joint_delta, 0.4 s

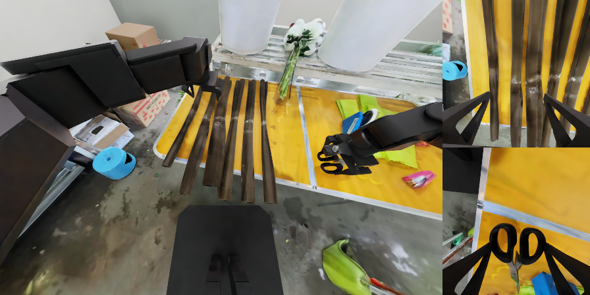R joints -45 75 62 -105 -46 64 54, 396 -367 56, 1 7 -100, 99 11 1, 88. L joints 75 -21 -83 84 75 52 -81, 646 86 128, 18 -3 -98, -18 -98 -1, 99. Torso joints 120. Base. Camera 217 23 456, 50 0 -86, 0 -100 0

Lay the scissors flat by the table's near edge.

R498462532436393319630459 L523498456504567505544500 B500500500
